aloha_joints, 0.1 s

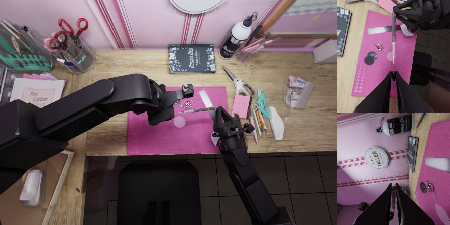R joints -2 36 22 -98 -133 7 -8, 470 -250 132, 97 23 2, -2 17 -99, 9. L joints 72 -14 -82 77 82 -19 -67, 455 -69 177, -8 -45 -89, -97 -17 18, 10. Camera 368 -53 613, 19 -2 -98, -1 -100 2
[1.255, -0.245, -1.436, 1.340, 1.438, -0.327, -1.164, 0.10, -0.028, 0.622, 0.375, -1.707, -2.326, 0.120, -0.145, 0.09]

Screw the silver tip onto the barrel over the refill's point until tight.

[1.257, -0.232, -1.438, 1.315, 1.441, -0.352, -1.170, 0.00, -0.028, 0.622, 0.375, -1.707, -2.326, 0.120, -0.145, 0.00]
